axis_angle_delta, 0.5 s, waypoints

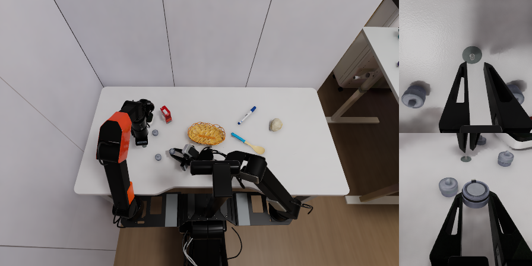R 231 146 53, 43 89 -16, 90 -43 0, 25. L 294 293 32, -3 10 -99, 98 19 -1, 18. Camera -167 38 937, 49 -1 -87, 0 -100 1

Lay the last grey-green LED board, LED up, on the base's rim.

right position: 0.0 0.0 0.0; gripper: 0.0
left position: -0.1 0.5 0.3; rotation: -0.86 -0.25 0.44 6.7; gripper: 1.8
